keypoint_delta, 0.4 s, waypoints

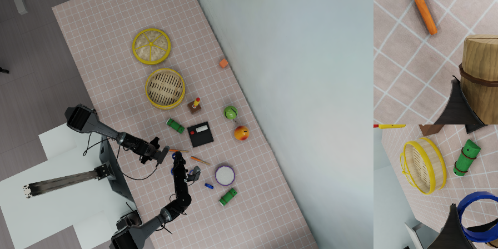R -42 1042 -28, -13 55 82, -14 81 -57, 48. L -168 1137 -4, 11 99 -9, -50 -2 -87, 38. Camera 1199, 0 99 12, 100 0 0

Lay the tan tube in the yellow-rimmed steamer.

R496513511501503497499492506 L539476562582482488601451453
